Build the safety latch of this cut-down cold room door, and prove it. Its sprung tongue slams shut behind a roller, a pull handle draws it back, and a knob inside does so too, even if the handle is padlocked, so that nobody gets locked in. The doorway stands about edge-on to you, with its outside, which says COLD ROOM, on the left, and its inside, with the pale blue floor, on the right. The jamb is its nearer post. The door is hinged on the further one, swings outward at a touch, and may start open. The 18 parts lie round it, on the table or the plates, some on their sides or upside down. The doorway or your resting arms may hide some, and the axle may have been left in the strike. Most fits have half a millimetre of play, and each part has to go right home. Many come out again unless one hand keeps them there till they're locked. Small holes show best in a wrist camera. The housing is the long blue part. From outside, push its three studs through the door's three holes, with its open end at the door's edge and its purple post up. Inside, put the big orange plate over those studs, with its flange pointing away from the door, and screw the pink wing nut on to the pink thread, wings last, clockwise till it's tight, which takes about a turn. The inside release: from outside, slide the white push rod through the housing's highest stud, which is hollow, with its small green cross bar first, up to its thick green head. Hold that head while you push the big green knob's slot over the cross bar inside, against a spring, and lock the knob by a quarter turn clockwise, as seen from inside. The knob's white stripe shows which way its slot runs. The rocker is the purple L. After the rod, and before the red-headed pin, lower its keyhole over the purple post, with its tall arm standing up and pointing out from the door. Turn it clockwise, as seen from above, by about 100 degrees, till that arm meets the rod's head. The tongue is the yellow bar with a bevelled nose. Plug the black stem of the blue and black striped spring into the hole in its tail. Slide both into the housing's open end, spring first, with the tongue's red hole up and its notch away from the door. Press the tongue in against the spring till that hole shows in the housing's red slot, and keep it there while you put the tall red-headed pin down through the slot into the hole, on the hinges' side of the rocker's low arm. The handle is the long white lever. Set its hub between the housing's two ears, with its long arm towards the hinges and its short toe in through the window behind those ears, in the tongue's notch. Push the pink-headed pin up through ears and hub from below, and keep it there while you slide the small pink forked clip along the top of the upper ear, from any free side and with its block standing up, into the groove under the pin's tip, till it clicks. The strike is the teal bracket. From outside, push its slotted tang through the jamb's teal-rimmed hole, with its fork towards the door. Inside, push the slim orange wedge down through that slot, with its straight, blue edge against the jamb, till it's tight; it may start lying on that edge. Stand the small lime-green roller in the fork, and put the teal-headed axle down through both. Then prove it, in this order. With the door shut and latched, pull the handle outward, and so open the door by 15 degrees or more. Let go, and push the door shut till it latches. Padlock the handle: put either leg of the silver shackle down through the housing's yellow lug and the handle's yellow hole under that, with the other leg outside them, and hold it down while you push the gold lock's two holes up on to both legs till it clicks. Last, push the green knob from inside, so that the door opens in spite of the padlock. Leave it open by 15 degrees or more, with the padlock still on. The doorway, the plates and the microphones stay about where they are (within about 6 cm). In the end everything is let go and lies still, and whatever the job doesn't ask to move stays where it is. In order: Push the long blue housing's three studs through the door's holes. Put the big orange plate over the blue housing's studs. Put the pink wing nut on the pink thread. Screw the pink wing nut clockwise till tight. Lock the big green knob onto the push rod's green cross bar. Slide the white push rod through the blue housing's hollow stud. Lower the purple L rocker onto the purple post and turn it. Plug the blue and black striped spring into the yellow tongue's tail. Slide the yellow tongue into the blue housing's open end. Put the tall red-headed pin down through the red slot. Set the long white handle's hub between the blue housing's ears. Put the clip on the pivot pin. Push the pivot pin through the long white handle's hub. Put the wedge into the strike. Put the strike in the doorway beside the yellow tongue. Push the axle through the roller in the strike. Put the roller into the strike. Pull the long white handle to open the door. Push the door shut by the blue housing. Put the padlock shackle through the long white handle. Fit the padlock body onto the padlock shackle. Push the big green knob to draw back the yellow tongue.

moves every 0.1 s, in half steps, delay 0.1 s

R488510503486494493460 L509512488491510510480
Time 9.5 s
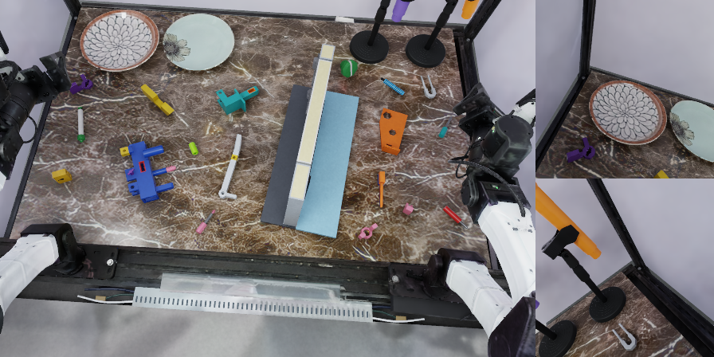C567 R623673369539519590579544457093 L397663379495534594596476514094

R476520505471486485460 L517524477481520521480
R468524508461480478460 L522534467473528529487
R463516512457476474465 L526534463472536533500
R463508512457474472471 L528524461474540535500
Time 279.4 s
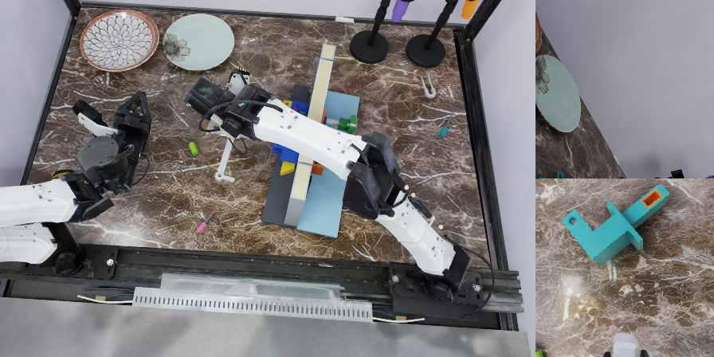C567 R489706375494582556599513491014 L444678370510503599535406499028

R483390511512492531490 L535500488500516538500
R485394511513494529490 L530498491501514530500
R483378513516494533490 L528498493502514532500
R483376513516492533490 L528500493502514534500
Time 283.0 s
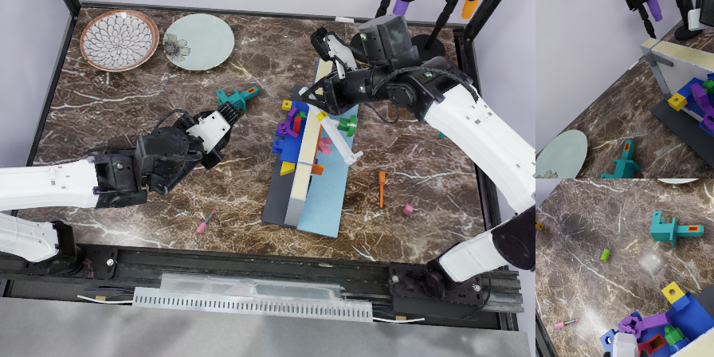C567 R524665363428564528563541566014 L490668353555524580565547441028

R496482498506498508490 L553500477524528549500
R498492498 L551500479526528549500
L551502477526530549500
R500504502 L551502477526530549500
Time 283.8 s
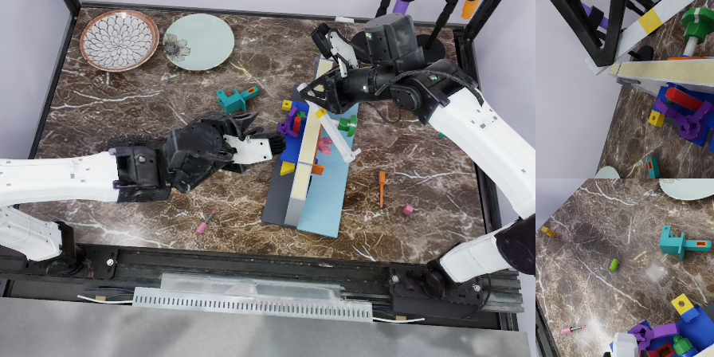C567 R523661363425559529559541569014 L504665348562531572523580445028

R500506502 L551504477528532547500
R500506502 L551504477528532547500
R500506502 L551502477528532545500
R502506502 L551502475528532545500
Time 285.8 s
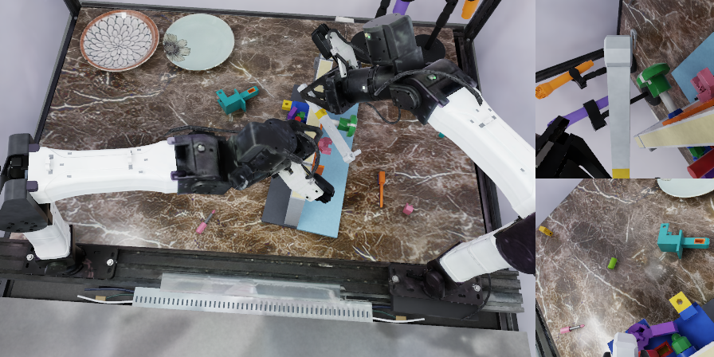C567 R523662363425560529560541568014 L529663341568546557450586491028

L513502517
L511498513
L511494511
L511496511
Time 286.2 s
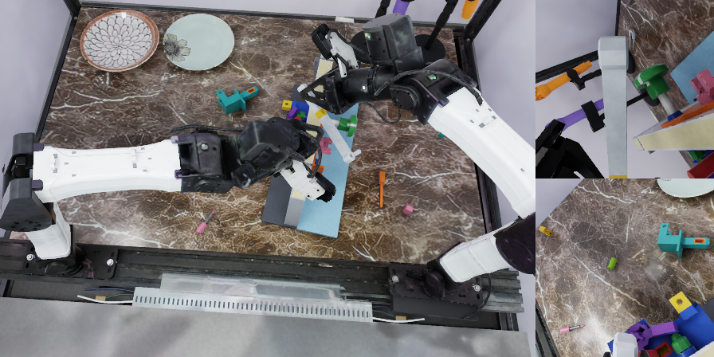C567 R523662363425560529560541568014 L529664342568546557449586491028

L511496511
L508496510
L506498508
L504496502
L502496500
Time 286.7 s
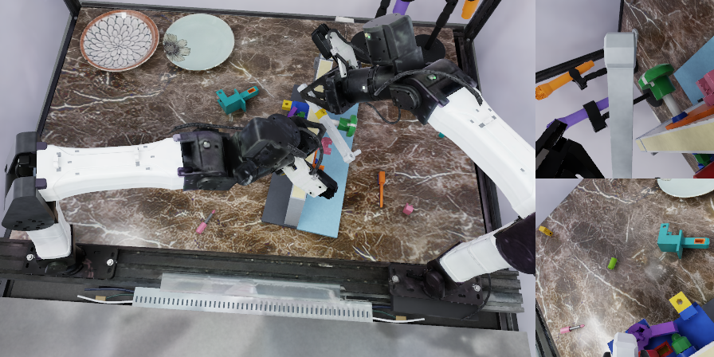C567 R523662363425560529560541568014 L531664343569545557451587491028

hold
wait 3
L508506506
L517508511502502502500
L519510513
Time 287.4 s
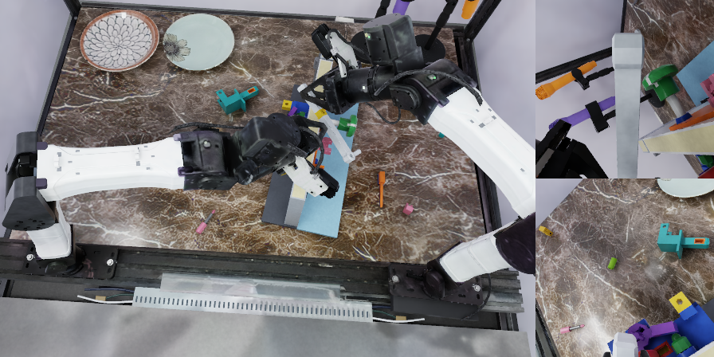C567 R523662363425560529560541568014 L531663343569544557451587492028

L517514515
L513512513
L513506511
L513506511
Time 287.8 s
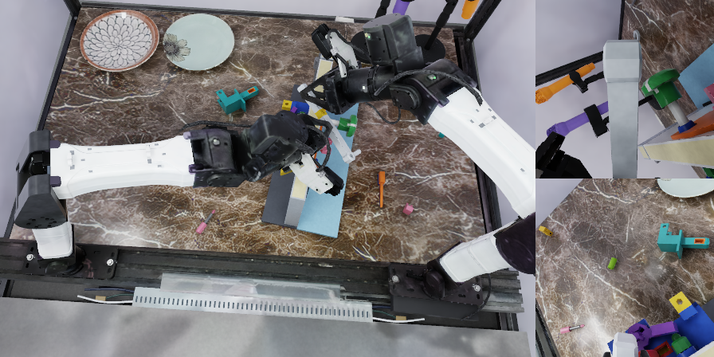C567 R523662363425560529560541568014 L534666346569545557450586492028

L513506511
L510506509
L506506508
L504502504
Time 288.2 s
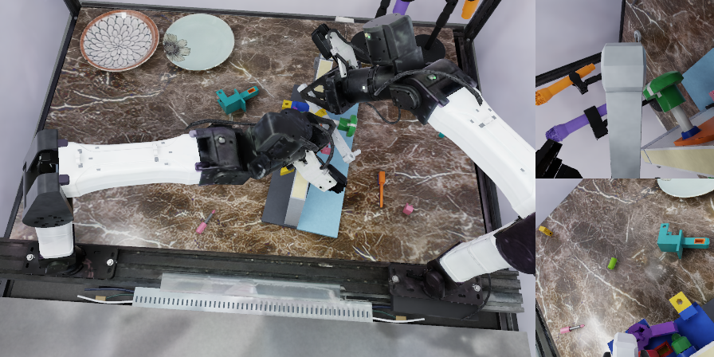C567 R523662363425560529560541568014 L536667347569545557450586493028

hold
hold
hold
hold
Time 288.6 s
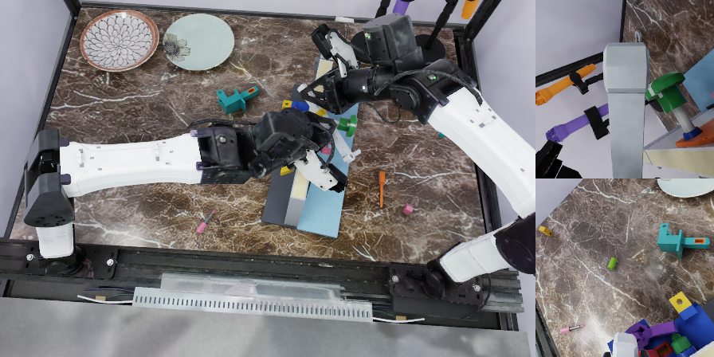C567 R523662363425560529560541568014 L536667347569544557451587493028

hold
L500502502498500500478
L500500502500500500478
L498500502500500500488
L498500502500498500493
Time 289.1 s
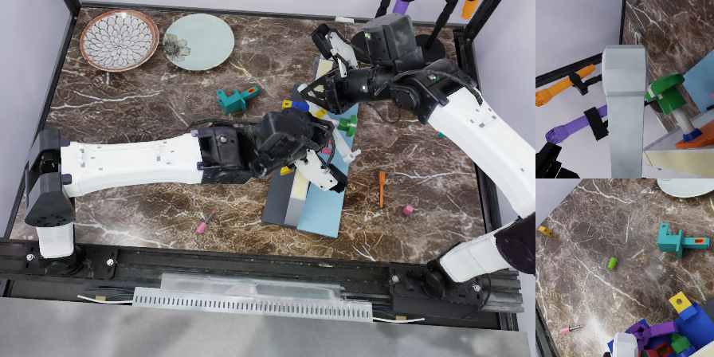C567 R523662363425560529560541568014 L536667347570545556450587493014

L498500500500498500493
L498500502500498500493
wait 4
R500498500500500500514
R500500500500500500511
R500498500500500500510
hold
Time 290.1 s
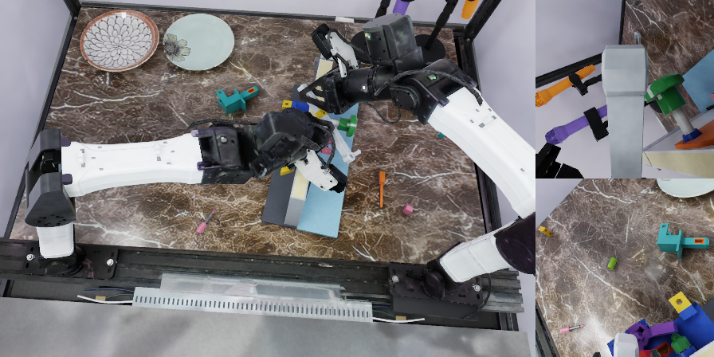C567 R523662363425560529560541568025 L536667347570545556450586493014

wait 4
R521490487498498498500
R543480472494494496500
R556462467496496498500
R564440465
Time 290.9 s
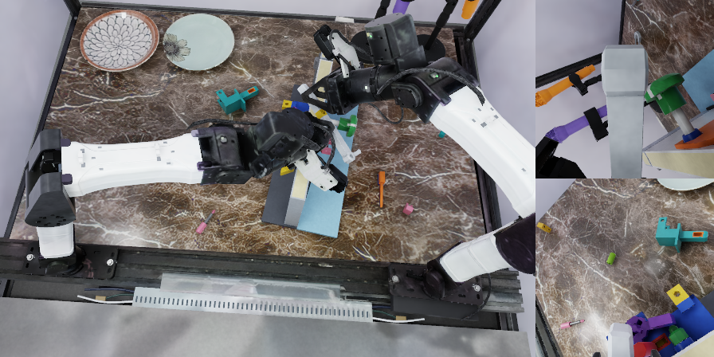C567 R526662362427562527561543567025 L536667347570545556450586493014

R568424463508496504500
R570420464510496504500
R546446466506494502500
R525472471502492500500
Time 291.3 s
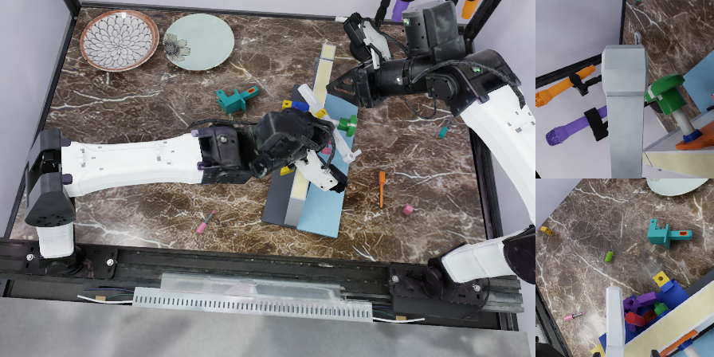C567 R536652361427561531562542566025 L536667347570545556450587493014

R505494476500490500500
R501500480500492500500
R499498484502492502500
R499496484502492502500
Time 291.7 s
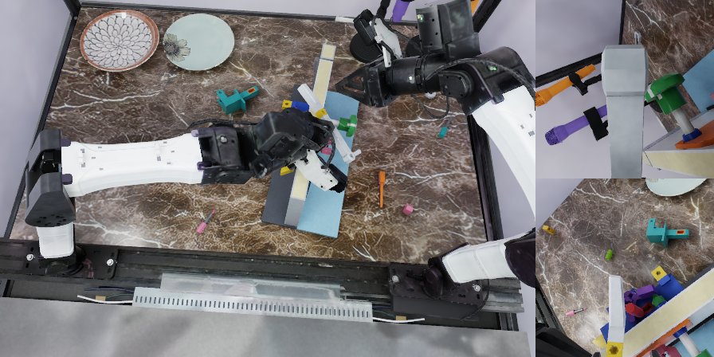C567 R538650359427561530562542566025 L536667347569545556450587493014

R499498486502494502500
R499498488
R502500492
R502506496
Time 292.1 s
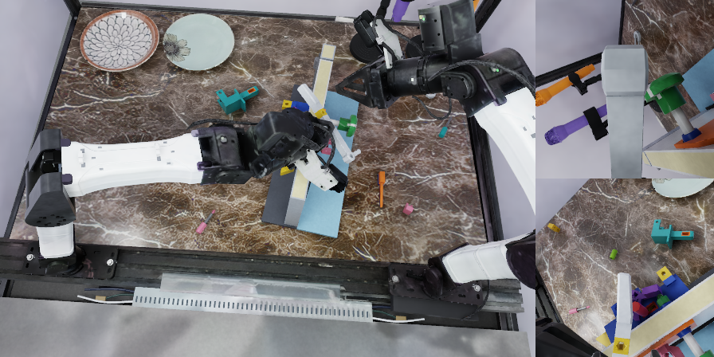C567 R538649358425560529560541569025 L536667347569545556450586493014

R500510500
R500510502
R500504504
R500502504
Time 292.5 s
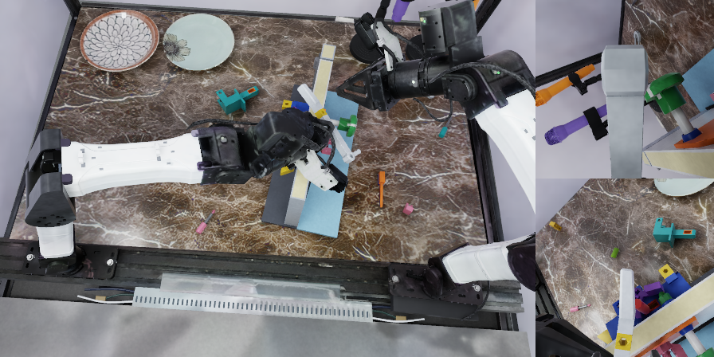C567 R538650357425560529559542569025 L536667347569545556450586493014

R498502504
R498502504
hold
R500502504
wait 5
L484500509491510488490
L467502518483520477490
L449508529476530467490
L443494529476536457490
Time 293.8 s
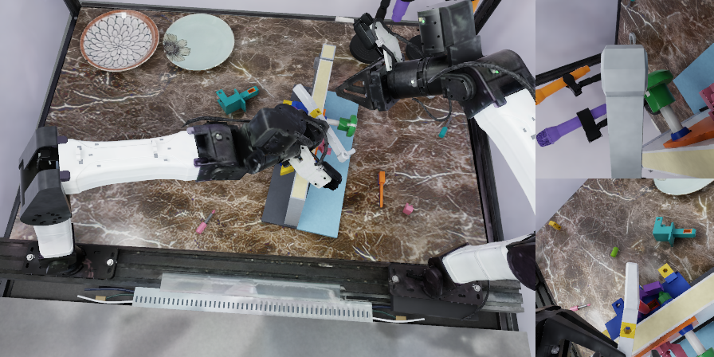C567 R538650357425560528559542569025 L532671351571546553451587489014

R486516491491510486500 L453480518484546451490
R473534479485518475500 L460478508489554448490
R460546468482524463500 L464492502494558450490
R460548462484528457500 L464502502498558452490
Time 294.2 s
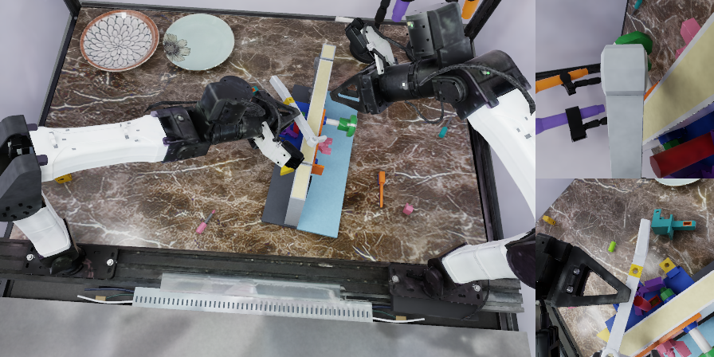C567 R535653355429565527563541566025 L520676360583539539464592484014

R483530479490528464500 L479494487502550462490
R489528485498532464500 L477496483506550462490
R491530484504534462500 L473504485506552462490
R491522486504528468500 L473518485505546470490
